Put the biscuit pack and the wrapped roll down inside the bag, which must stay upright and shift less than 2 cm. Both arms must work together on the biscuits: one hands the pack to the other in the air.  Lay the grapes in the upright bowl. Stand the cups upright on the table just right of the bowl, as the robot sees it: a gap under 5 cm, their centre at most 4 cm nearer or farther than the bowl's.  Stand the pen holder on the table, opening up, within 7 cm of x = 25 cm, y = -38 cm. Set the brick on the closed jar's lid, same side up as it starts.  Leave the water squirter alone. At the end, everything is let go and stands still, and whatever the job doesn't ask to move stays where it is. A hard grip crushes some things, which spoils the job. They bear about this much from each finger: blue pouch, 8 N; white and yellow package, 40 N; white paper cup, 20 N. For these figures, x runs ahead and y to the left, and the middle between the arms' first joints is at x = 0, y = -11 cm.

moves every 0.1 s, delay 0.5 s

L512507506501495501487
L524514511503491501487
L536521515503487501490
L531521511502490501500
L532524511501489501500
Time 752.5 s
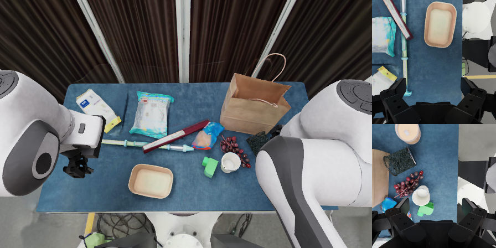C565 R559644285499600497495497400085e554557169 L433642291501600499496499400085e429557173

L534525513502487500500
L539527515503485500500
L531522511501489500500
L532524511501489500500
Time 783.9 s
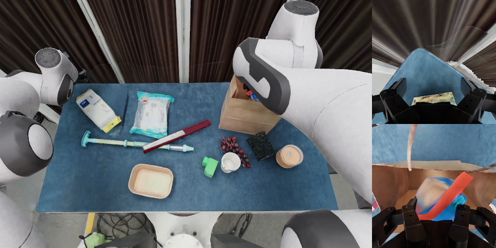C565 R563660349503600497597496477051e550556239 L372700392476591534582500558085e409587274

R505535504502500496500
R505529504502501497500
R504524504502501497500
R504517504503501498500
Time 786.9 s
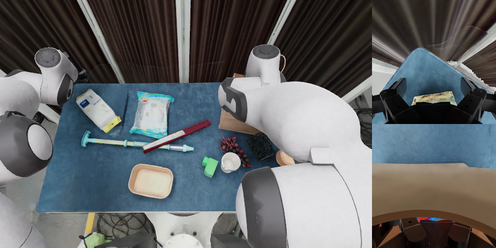C565 R566690349515599496596484477061e542565252 L372700392476591534582500558085e409587274

R491421497500499512500
R492417495500499511500
R493417494499498509500
R493419494499497507500
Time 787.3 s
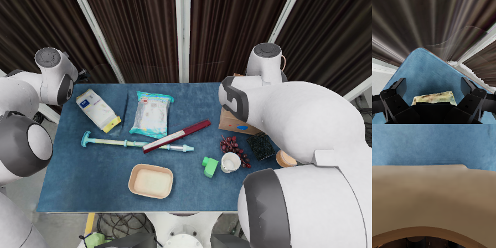C565 R566687350514599498596486477061e543564250 L372700392476591534582500558085e409587274

R492425484498497505500
R492430475498497503500
R493453476497498502500
R494472481497499502500
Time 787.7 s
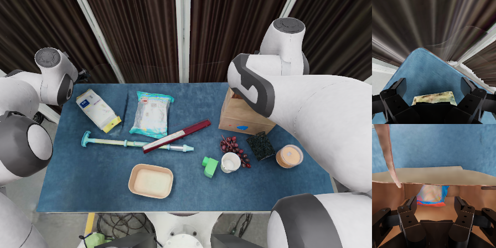C565 R564666352505600501597495475061e549557241 L372700392476591534582500558085e409587274

R495489487497499501500
R496499491497500500500
R496502493497500500500
R496501493497500501500
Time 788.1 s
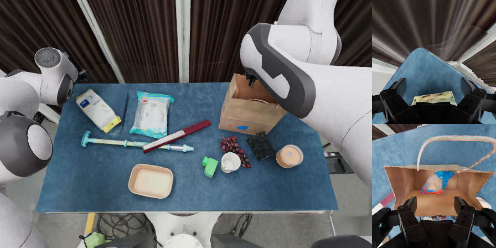C565 R563644349501600502597499477061e554553232 L372700392476591534582500558085e409587274

R498500494
R499500497
hold
hold
